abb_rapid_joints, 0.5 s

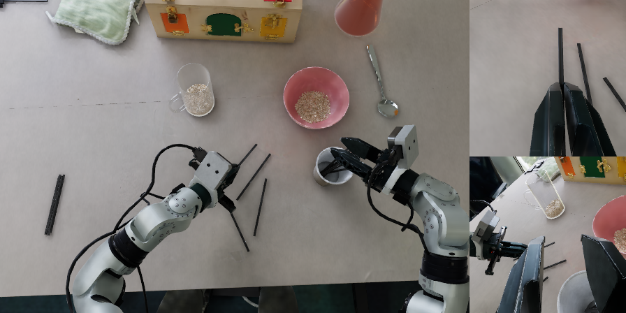R joints -34 -57 -2 10 61 48 49, 345 -167 168, 54 81 -23, 66 -58 -48, 27. L joints -38 36 -34 -12 -59 47 12, 329 16 38, 60 -56 -56, -62 -78 11, 3. Camera 158 2 860, 23 2 -97, 4 -100 -1
T_ROB_R: MoveAbsJ [-34.0,-57.4,-1.5,10.5,61.2,47.6,49.4], vmax, fine, tool0;
T_ROB_R: g_MoveTo 27.1;
T_ROB_L: MoveAbsJ [-38.4,36.1,-34.2,-11.6,-58.9,46.6,12.4], vmax, fine, tool0;
T_ROB_L: g_MoveTo 2.7;

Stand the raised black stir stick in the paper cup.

T_ROB_R: MoveAbsJ [-44.4,-51.0,0.3,12.4,73.9,66.7,39.3], vmax, fine, tool0;
T_ROB_R: g_MoveTo 28.5;
T_ROB_L: MoveAbsJ [-32.7,43.4,-22.4,-27.7,-71.1,47.8,14.7], vmax, fine, tool0;
T_ROB_L: g_MoveTo 0.0;
